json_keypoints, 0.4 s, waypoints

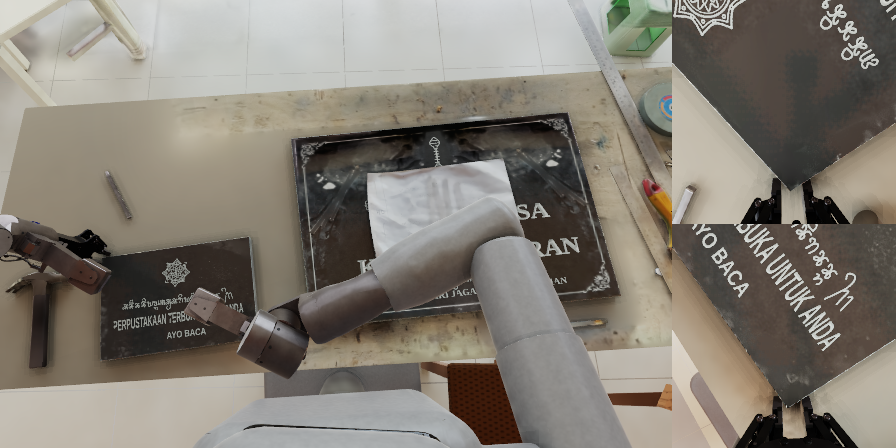R 165 145 14, 3 26 -97, 85 -51 -11, 17. L 347 479 12, 0 -14 -99, -83 55 -8, 18. Camera 156 -17 855, 26 0 -96, -6 -100 -2
{"right": {"points": [160.9, 114.0, 129.5, 149.4, 154.3, 15.5, 180.7, 135.5, 11.6]}, "left": {"points": [347.3, 495.8, 131.0, 331.2, 488.9, 10.9, 362.5, 468.1, 13.7]}}

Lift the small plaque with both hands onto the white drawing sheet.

{"right": {"points": [161.7, 118.2, 131.0, 154.6, 158.9, 17.3, 180.4, 143.2, 14.1]}, "left": {"points": [344.9, 489.4, 129.7, 331.2, 478.4, 10.1, 355.3, 462.3, 12.4]}}
